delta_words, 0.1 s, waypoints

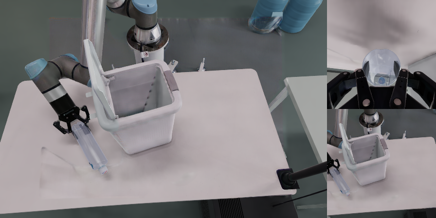R -339 806 313, 41 71 -57, 82 0 57, 53. Camera 858, 0 89 47, 100 1 0

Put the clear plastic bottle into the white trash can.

R left 1 up 2 near 1 tipaway 0 close 41
